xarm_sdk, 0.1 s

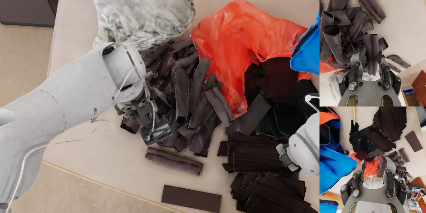R 381 -269 253, 10 -14 -99, -59 79 -17, 48. L 467 79 111, -9 -17 -98, -52 85 -10, 31. Camera 233 10 1123, 24 2 -97, 9 -100 0
right.set_servo_cartesian([380.8, -269.1, 253.3, -170.2, -0.4, -143.4])
right.set_gripper_position(336)
left.set_servo_cartesian([466.9, 78.7, 111.4, -174.4, -9.6, -149.3])
left.set_gripper_position(216)

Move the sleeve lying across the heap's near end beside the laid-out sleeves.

right.set_servo_cartesian([380.8, -269.0, 253.2, -170.2, -0.4, -143.4])
right.set_gripper_position(339)
left.set_servo_cartesian([466.5, 77.5, 115.5, -174.1, -9.9, -149.2])
left.set_gripper_position(0)
